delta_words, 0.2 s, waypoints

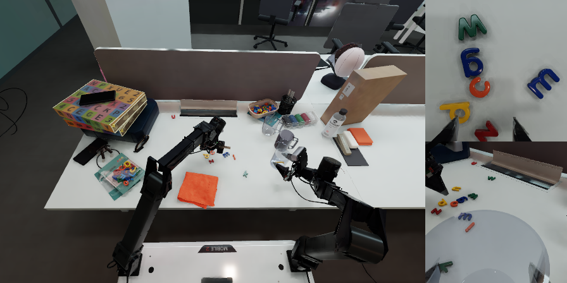R 308 675 441, -69 22 69, 71 1 71, 65. L 23 749 543, 13 93 36, 97 -4 -24, 38. Camera 817, 2 79 62, 100 -3 0

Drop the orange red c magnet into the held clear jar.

R right 0 tipaway 0 close 40 L left 5 down 10 near 1 tipnear 1 ccw 3 tipleft 2 open 1
